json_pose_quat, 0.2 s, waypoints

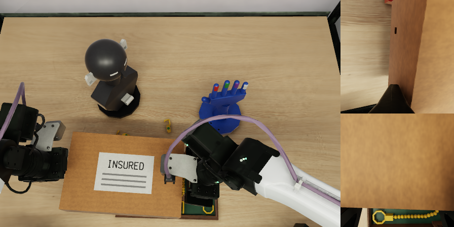R 158 -48 129, 0 42 -91, 100 -6 -3, 79. L 187 240 146, 13 -27 -95, -2 -96 27, 0. Camera 6 -1 871, 40 -1 -92, -1 -100 1
{"right": {"position": [0.158, -0.048, 0.129], "rotation": [0.157, -0.715, -0.666, -0.146], "gripper": 0.079}, "left": {"position": [0.187, 0.240, 0.146], "rotation": [0.139, 0.988, 0.002, 0.067], "gripper": 0.000}}

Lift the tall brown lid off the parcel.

{"right": {"position": [0.168, 0.008, 0.153], "rotation": [0.180, -0.695, -0.663, -0.211], "gripper": 0.080}, "left": {"position": [0.173, 0.249, 0.148], "rotation": [0.198, 0.979, -0.028, 0.048]}}
